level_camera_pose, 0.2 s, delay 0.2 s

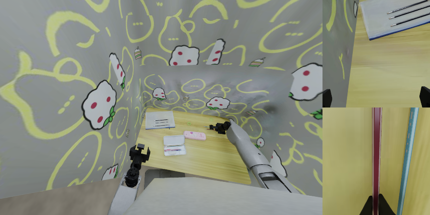R 579 892 350, 3 98 20, 13 -20 97, 6. L -135 717 146, 4 59 81, 98 15 -16, 89. Base. Camera 910, 1 82 58, 100 -1 0
R645723337503598520513480597006 L466679286504559581598515484089 B500500500

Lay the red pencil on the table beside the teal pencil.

R645723338503598521513479597021
